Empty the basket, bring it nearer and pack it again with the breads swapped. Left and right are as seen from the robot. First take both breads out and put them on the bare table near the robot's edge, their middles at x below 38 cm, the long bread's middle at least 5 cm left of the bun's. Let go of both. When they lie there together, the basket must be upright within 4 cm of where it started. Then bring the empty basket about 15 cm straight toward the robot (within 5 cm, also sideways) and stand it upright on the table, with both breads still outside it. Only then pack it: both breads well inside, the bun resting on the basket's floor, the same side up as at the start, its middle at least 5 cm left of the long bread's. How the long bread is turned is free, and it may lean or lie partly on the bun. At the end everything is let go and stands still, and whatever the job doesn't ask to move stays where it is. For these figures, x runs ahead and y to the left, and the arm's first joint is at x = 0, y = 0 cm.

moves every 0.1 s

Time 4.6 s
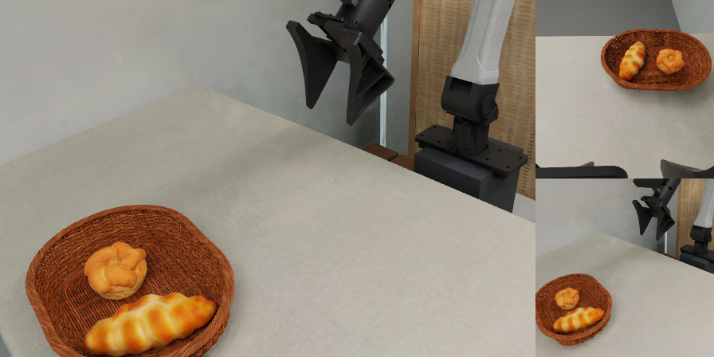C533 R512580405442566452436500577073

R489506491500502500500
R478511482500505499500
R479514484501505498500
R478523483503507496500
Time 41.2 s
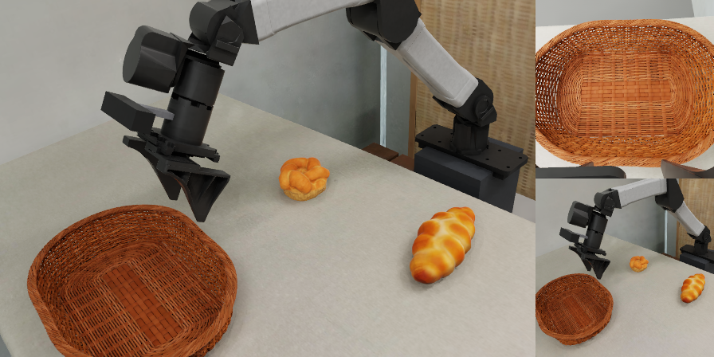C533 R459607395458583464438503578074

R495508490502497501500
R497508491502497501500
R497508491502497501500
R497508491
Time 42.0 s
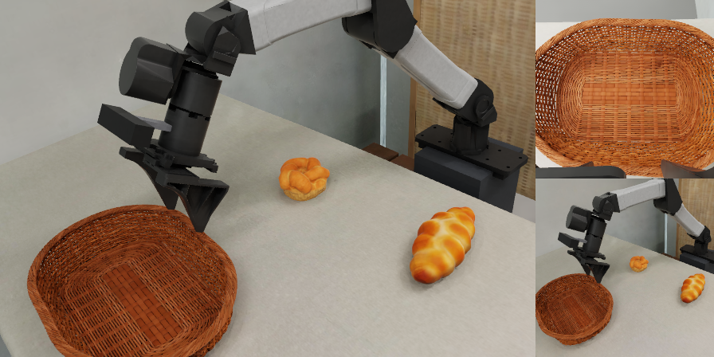C533 R459609393459584464436501576074

R499498500
hold
hold
R495512497
R490526494
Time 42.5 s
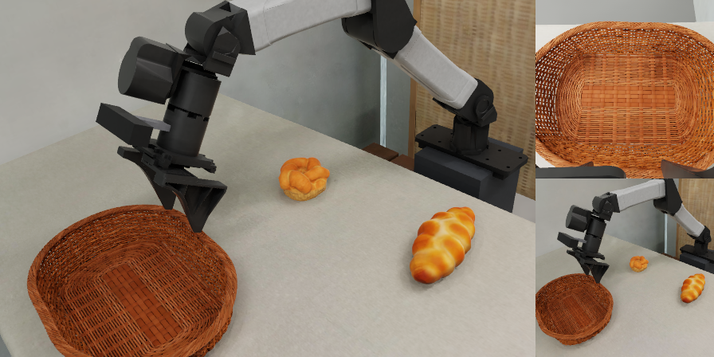C533 R457609392457582463436500576074

R492528495
R497537497501500496500
R498540497501500496500
R501542500501500496500
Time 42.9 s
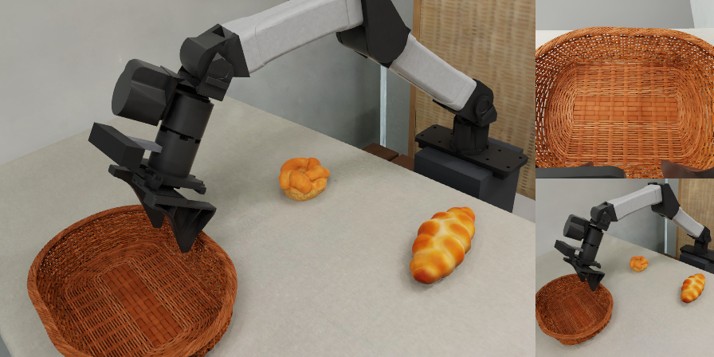C533 R452616389455581462436500576074

R507546503502500495500
R518539511503500494500
R526528517503500494500
R535513525502500495500
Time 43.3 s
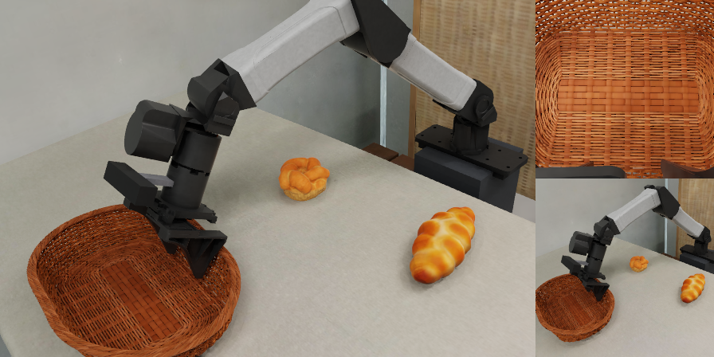C533 R456629392459584464435501576074

R538493529
R529487523
R529488525
R532494531
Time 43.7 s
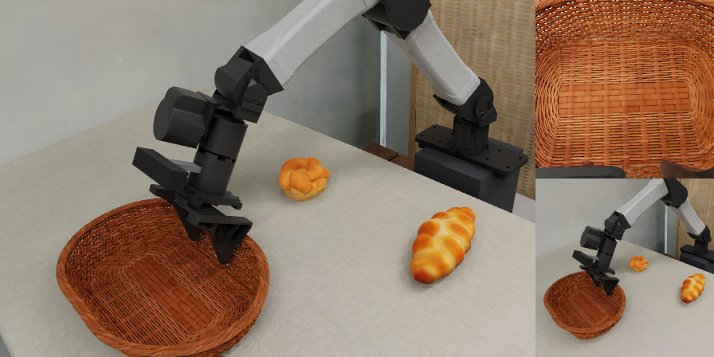C533 R465627396458583464435500576074

R530498530
R532498531
R534498532
R532498529
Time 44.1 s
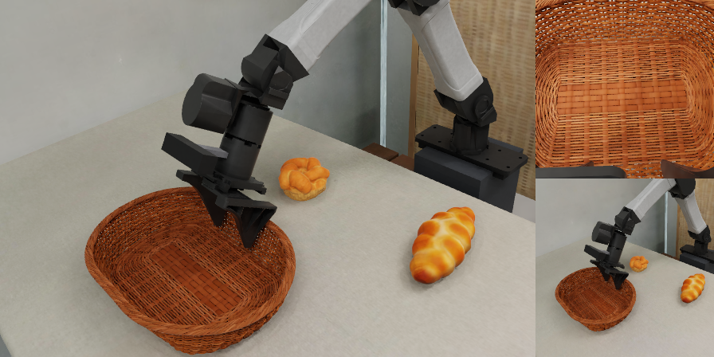C533 R474627404458583464435500576074

R531499529
R531499528
R531499527
R527499523
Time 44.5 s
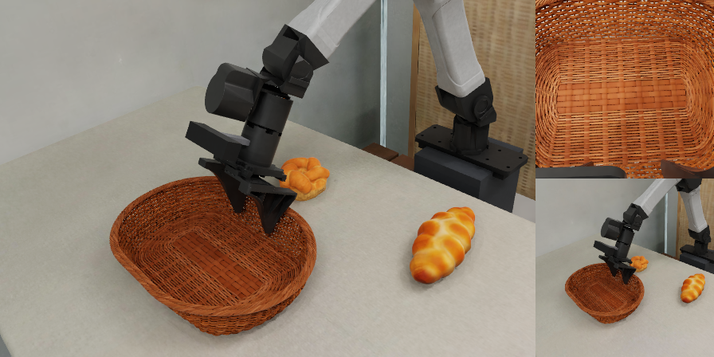C533 R481626410458584465435499576074

R521498518
R519497516
R511492510
R505487505
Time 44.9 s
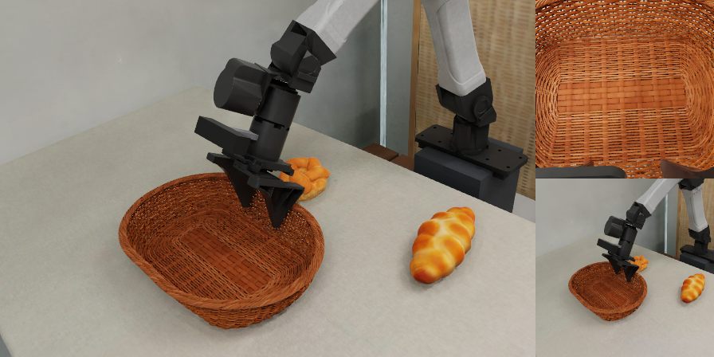C533 R484626413459584465435500576074

R503472504
R500458502497502501500
R500442504496502504500
R504432507496502505500
